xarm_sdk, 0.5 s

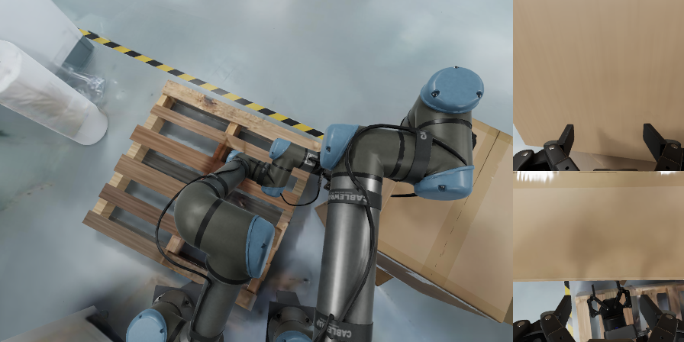R 521 -407 630, -9 -19 -98, -91 42 0, 88. L 520 -383 358, -21 -95 -25, -97 24 -10, 88. Camera 302 -106 1326, 21 8 -97, 12 -99 -6
right.set_servo_cartesian([520.7, -407.3, 630.0, 179.8, -12.2, -114.8])
right.set_gripper_position(850)
left.set_servo_cartesian([520.2, -382.7, 358.3, -158.4, -74.3, -124.7])
left.set_gripper_position(850)

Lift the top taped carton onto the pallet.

right.set_servo_cartesian([519.4, -408.6, 596.6, 179.7, -12.2, -114.9])
left.set_servo_cartesian([520.2, -382.7, 358.1, -158.2, -74.3, -125.0])
